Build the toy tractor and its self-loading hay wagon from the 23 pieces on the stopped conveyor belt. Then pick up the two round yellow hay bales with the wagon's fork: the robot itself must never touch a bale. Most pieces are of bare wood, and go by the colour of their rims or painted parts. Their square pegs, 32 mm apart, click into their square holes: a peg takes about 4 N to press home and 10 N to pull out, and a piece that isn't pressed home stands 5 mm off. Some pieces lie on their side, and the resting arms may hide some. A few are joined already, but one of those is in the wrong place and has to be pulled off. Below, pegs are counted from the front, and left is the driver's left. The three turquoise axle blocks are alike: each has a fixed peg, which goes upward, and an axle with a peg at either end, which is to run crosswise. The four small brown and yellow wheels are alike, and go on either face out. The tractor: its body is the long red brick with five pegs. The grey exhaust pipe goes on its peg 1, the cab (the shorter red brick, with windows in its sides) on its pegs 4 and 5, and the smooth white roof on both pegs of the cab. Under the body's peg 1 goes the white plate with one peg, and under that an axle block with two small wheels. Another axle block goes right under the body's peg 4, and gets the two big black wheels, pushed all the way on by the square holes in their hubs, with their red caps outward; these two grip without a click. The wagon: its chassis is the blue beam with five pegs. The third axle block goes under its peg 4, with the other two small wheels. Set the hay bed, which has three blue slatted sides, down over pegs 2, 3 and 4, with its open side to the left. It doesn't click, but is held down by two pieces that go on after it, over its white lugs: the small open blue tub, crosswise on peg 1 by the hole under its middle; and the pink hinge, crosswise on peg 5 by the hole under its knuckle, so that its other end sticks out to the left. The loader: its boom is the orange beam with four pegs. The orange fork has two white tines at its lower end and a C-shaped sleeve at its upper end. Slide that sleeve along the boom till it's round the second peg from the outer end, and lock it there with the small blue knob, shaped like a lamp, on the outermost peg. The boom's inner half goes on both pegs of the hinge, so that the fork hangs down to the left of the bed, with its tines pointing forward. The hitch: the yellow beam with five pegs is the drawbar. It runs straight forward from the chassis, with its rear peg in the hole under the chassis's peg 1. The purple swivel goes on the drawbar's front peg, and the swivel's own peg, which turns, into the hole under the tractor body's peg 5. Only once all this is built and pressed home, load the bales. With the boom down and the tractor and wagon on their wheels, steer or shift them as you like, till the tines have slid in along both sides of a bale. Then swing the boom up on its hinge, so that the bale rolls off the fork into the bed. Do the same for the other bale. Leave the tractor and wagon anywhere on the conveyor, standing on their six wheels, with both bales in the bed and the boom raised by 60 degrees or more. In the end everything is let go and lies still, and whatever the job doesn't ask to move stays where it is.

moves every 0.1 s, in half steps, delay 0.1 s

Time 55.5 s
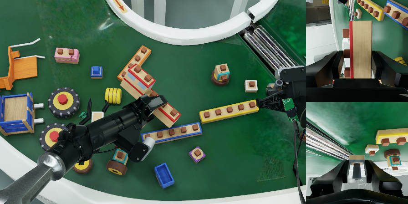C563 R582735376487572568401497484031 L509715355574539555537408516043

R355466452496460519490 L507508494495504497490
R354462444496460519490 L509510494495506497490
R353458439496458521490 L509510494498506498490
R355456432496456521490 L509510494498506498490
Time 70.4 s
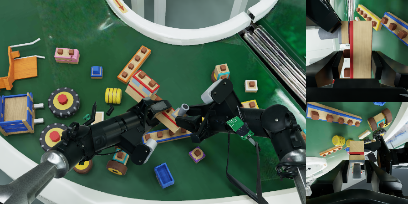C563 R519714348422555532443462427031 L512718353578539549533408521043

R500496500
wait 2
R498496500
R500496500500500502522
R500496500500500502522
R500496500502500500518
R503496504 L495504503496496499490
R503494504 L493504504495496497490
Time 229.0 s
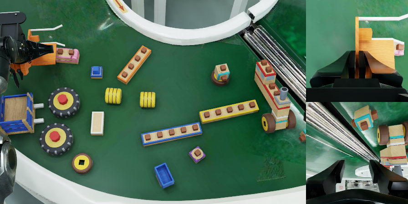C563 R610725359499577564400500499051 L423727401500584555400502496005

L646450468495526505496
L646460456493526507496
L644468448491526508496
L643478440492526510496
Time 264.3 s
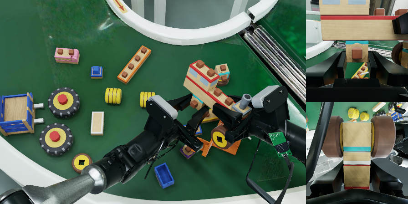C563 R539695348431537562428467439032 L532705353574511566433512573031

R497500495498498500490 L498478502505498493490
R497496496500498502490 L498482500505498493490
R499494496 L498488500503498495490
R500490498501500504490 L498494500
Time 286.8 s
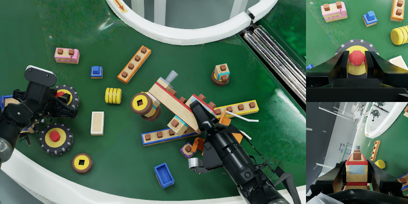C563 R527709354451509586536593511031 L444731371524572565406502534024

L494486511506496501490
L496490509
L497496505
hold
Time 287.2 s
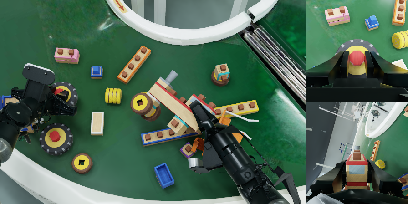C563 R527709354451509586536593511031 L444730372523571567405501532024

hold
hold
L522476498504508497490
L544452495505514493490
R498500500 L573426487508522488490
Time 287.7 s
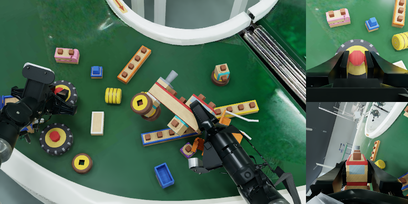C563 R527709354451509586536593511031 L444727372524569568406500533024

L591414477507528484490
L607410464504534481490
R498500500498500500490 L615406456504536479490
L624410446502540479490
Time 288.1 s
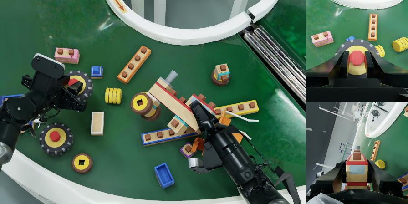C563 R528709354451509586536593511031 L458712370539563568412503547024

L628414439500542480490
R496498501 L633426430500546480490
R496496501498498502490 L636434425498548480490
R496496501 L635446421498550480490
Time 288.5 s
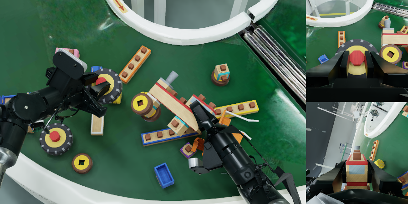C563 R528709354451510586536593510031 L478697362559556558426508566024

R496494501 L635454421496552480490
R498494500 L623468425496548480490
R498496502 L613480434494544481490
R498498502498500502490 L595496446490536484490
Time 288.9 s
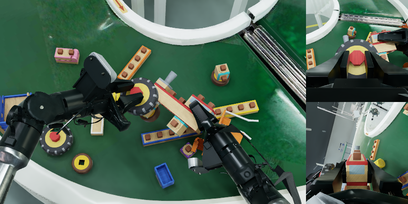C563 R527709354450510586535593509031 L498689350576549542446511584024

R498498500 L584504454489532486490
L557506468490522490490
L534504479490514492490
L518504486490508492490
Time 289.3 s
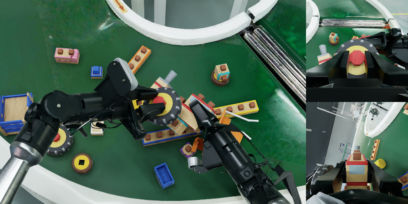C563 R527709354450510586534594509031 L509689345583547531458513590024

L514502487490506492490
L514504487491506494490
L512506487489506494490
L510506490491506496490
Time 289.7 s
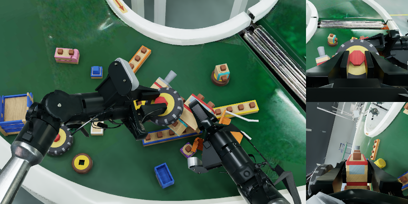C563 R527709354450510586534594509031 L510688345584546530460515590024

L507504493493504497490
L503500495
hold
hold
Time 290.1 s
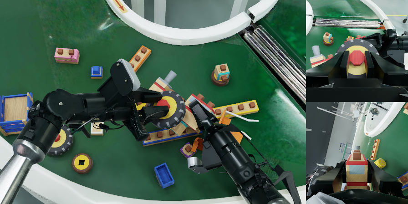C563 R527709354450510586534594509031 L511689344585545527462518591024

hold
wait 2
R502500502 L504512501496486501490
L509528502491474504490
R504498501 L506532507491468506490
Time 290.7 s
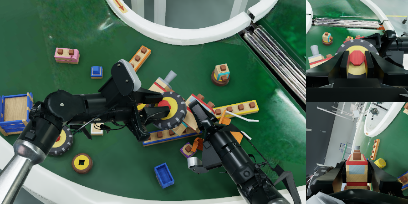C563 R527709354450510586534594509031 L512690343584546528459520589024

R505500503 L499530513495466507490
R505500503 L495514513499474504490
R505500503 L492504512498480500490
R505500503 L490498510502488500490
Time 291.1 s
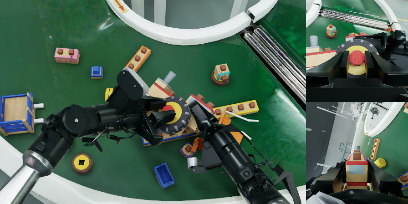C563 R527709354450510586534594509031 L514694343579549536447526581024

R504498501 L489498508505492503490
L489498508507494505490
L489498508507494505490
L489498508509496504490
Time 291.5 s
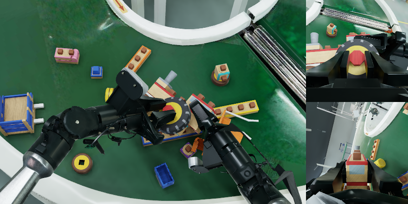C563 R527709354450510586534594508031 L513694343579549537445528579024

L491498508507496503490
L495500505
L497502505
hold
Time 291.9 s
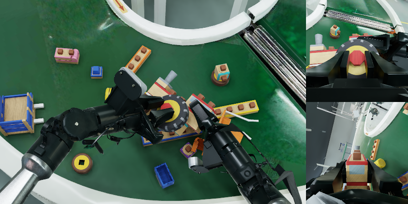C563 R527709354450510586534594508031 L512694344577549540443525578024

hold
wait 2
L502502500
L504506499502500502490
R498498500 L506512499
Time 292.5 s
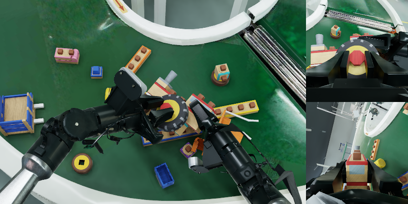C563 R527709354450510586534594508031 L512694344577549541443524579024

L506514499
R498496500 L505512497500502500490
R498494500 L507508493
R500492502502500502490 L509508482496502499490
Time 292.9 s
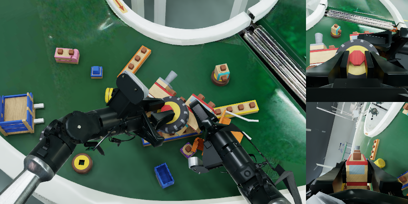C563 R527709354450511586534594508031 L513696344577549541443522579024

R502488502 L511510473494504499490
R507484507505502505490 L505512474494504499490
R514480507506504507490 L496518480494502501490
R509480506505504505490 L500516482494504501490
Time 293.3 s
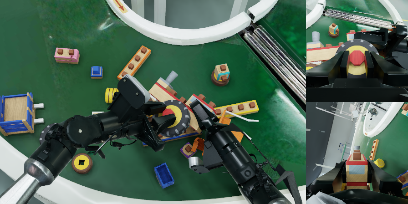C563 R528709354450511586535593508031 L513696342577549541444522580024

R507480505505502505490 L508516478492506502490
R494484499505498505490 L516512480492506500490
R483488495505496503490 L524506479492506500490
R487484497505498505490 L520510479492506500490
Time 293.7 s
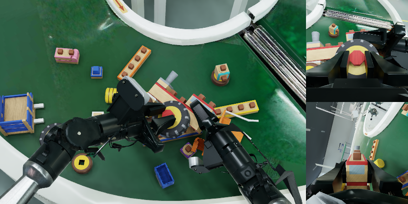C563 R528709354450511586535593508031 L513696341577549541444522580024

R494480499506498507490 L514516481494506501490
R494474501507498507490 L509522482500502502490
R494468499508498509490 L505528483507500503490
R482442493515494513490 L506546480505502505490
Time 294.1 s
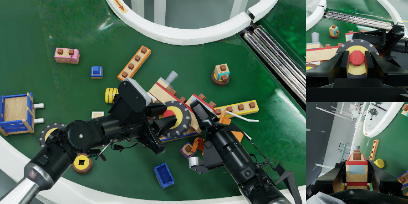C563 R528709354450511586535593508031 L514696341577547543443520580024

R469416486522492520490 L510560480502506510490
R461396481527488523490 L512572479496510511490
R459382478530488526490 L514578477495512513490
R454368473533486532490 L515586472491514514490
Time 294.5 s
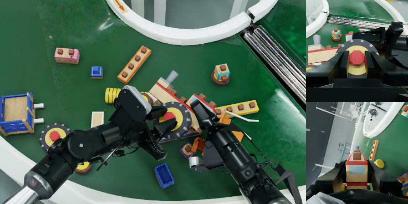C563 R528709354451511586535593508031 L514696340576543548442513581024

R454368475533486530490 L514588470480506514490
R454370475533484530490 L514588469470500514490
R454372473533484530490 L512588471470502512490
R452372473533484530490 L511586475472510514490
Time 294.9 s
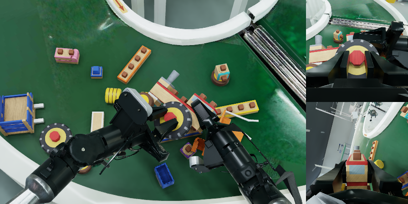C563 R528709354451511587536593508031 L514696340575543551440513579024

R463398479526488525490 L509566482482512512490
R470420484521490520490 L507554486486510509490
R475436489516492517490 L507544493489508508490
R480448492513494514490 L505536495493508506490
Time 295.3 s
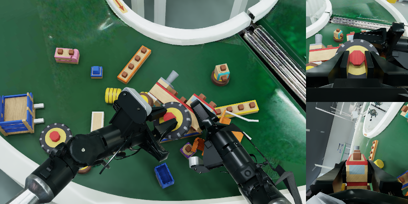C563 R528709354451512587536593508031 L514696340575543550439514578024

R480446492513494514490 L507538494491506506490
R482456493511494512490 L505532497491506506490
R487466495508496511490 L504528497491504504490
R489472496508496509490 L502524500493504504490
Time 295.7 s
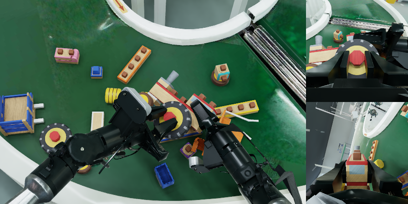C563 R528709354451512586536593508031 L514696340575542550440513579024

R489476496506496507490 L502520500493502504490
R489482496506496507490 L502518500495502503490
R491486496503496505490 L502514502495502503490
R493492497503498504490 L501510504
R496496499501498504490 L501506504496502501490
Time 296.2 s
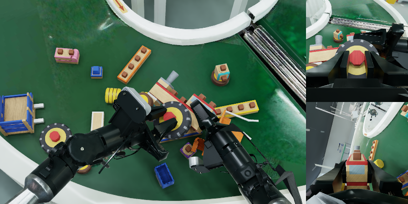C563 R528709354451512586536593508031 L514696340575543550440514579024

R493496497 L501508504
R493496497 L502508502
R496494499 L504508501
R496496499 L504508499
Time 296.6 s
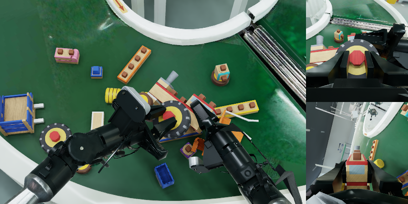C563 R528709354451512586535593507031 L514696341575543550440514578024

R496496499 L504508499
R496496499 L504508499
R496496499 L504506499
R496496499 L504506499
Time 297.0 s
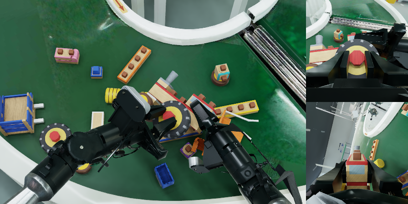C563 R528709354450511586535593508031 L514696341575543550440514579024

R498498498 L504506499
R498498498 L502506500
R498496498 L502504500
R498496498
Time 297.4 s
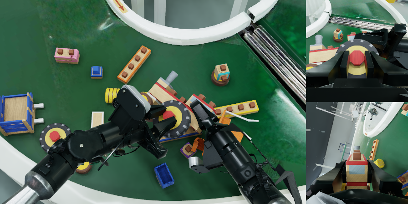C563 R528709354450511586535593508031 L514697341576543549440515579024

R498496498
R498496498
R498496498
R498496498
R498496498
R498496498
R498496498
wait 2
R493478497505498503490 L503512493499502504490
R489464494509496506490 L504522491497504505490
R487456495512496510490 L506528489495504505490
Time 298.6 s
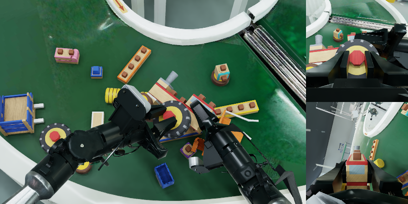C563 R528710354450511586534594508031 L514697341575544549440515579024

R484446493515496511490 L505532487493504506490
R482440493515496511490 L505534487493504506490
R480436492517494513490 L507538484491506508490
R478432492517494513490 L507540484491506508490
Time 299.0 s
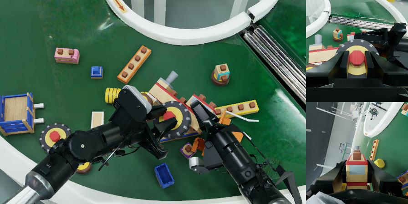C563 R528709354450511586534594508031 L514697341575544549441514579024

R476428491517494515490 L507544482489506508490
R474422491519492514490 L509546482489506508490
R473418489522492516490 L508548480489508508490
R473416489522492516490 L508548480489508508490
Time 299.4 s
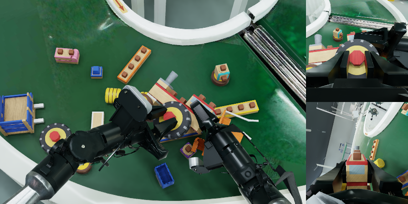C563 R528709354450511586534594508031 L514697341575544549441514579024

R473418489520492516490 L508548480489508508490
R473418489520492516490 L509548482489506508490
R473418489520492516490 L509548482489506508490
R473418489520492516490 L509548482489506508490
R473418489520492516490 L509548482489506508490
R474422491520494516490 L508548480489506508490
R474422491520494516490 L508548480489506508490
R473422489519492514490 L508550480489508508490
R473422489519492514490 L508550480489508508490
R473422489520492516490 L508548480489508508490
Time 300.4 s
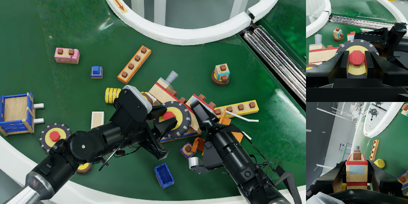C563 R528709354451510586534594508031 L514697341575544549440513579024

R471410488522490518490 L510556478488510513490
R469402486524490519490 L513562475487514517490
R468400484524490519490 L513562473487514517490
R468404484524490519490 L511564473488506511490
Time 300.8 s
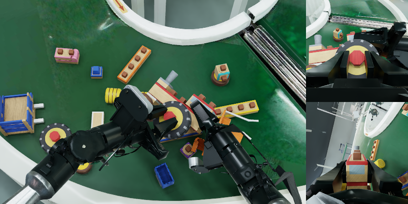C563 R528709354451510586534594508031 L514697341575545548441512580024

R469404486524490519490 L509564474487500505490
R469404486522490520490 L507562476488504500490
R468404484522490520490 L504560481487512497490
R466406485522490520490 L507560482482510502490
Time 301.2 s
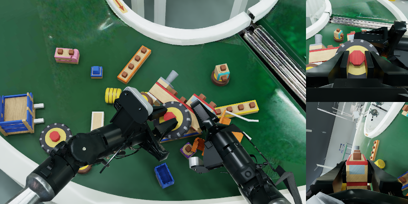C563 R528709354451510586534594509031 L514697340575543550441512580024

R466406485522490520490 L507560482473506506490
R473414487522492516490 L508556480474508513490
R473414487522490516490 L510558478477514519490
R473414487521490514490 L511562473481508518490
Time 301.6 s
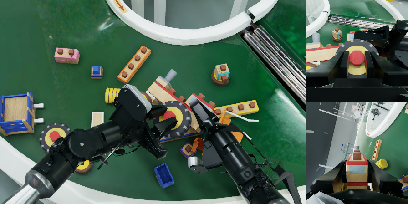C563 R527708354450508586531595509031 L514697341576545547442514580024

R473414487523492514490 L510566469485500517490
R473414487525492511490 L508564472486502509490
R473414487525492511490 L507562474488508502490
R470414486525490511490 L505562474487510505490
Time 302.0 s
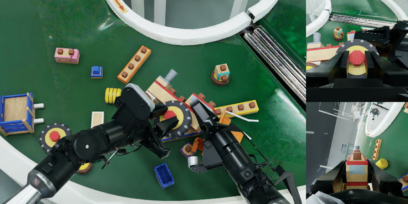C563 R527708354450508586530595508031 L514697341574546549440513579024

R470414486525490511490 L507562474485510505490
R470414486525490511490 L507560474483508508490
R470414486525490511490 L507560474483508508490
R470414486525490511490 L507560474483508508490
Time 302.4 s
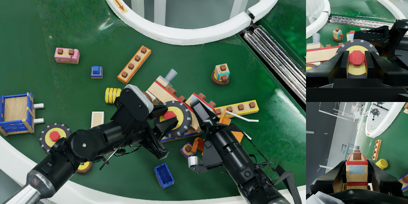C563 R527708354450508586530595508031 L514697341575545548441512580024

R470414486525490511490 L507560474483508508490
R470414486525490511490 L507562474483508508490
R470414486525490511490 L507562474483508508490
R468410484525490513490 L506562472488510509490
R468404484526490515490 L506566472489510508490
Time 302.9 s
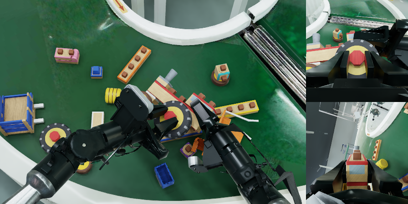C563 R527708354451508586531595508031 L514697341575544548442512580024

R468406484525490513490 L508566470484506511490
R468406484525490513490 L508568470477502515490
R477434488518492509490 L506550478481500508490
R485456495513494503490 L503536485488502502490
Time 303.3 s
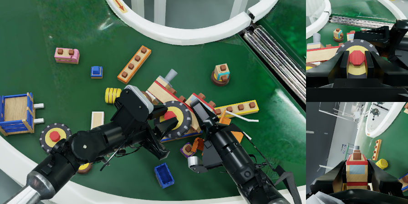C563 R527708354450508586531595508031 L514697341574545549440512579024

R491470498508496500490 L500528490494504499490
R492478500508498498490 L500524492494504499490
R496488501505498497490 L499516494494502499490
R498496502503500495490 L497512496496500499490
